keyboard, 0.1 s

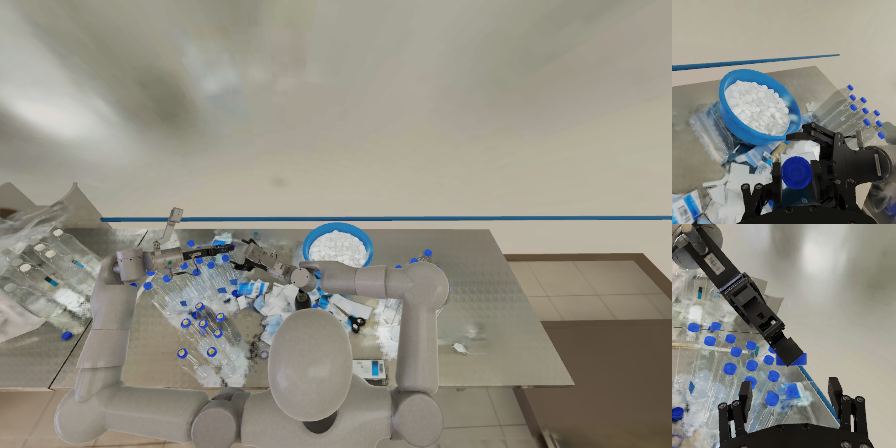R -308 743 568, -89 7 45, 39 -40 83, 71. L -345 717 570, 79 34 52, 61 -57 -56, 28. Camera 1115, 1 72 69, 100 -2 0

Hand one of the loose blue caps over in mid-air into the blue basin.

R> a1 r2 s1 x2 L> d1 x10
